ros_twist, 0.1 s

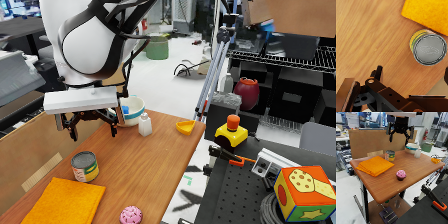R 627 74 118, 1 -1 -100, 81 58 1, 89. Camera 254 422 507, 36 -76 -55, -90 -43 0

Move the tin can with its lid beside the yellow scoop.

twist: {linear: {x: 0.021, y: 0.038, z: -0.004}, angular: {x: 0.01, y: 0.02, z: -0.12}}
gripper: {position: 0.089}
